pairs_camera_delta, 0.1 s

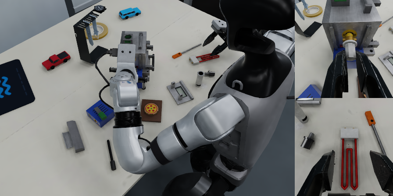R 245 -195 990, -69 62 37, -37 -74 56, 54. L -52 -93 774, 5 -39 92, 100 5 -4, 14. Camera 711, 0 -61 -79

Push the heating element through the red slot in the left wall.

R: position x=+0 y=+0 z=+0 grip=+1 | L: position x=+1 y=+1 z=+2 rotation rx=-0.4 ry=+0.0 rz=+0.0 grip=-14
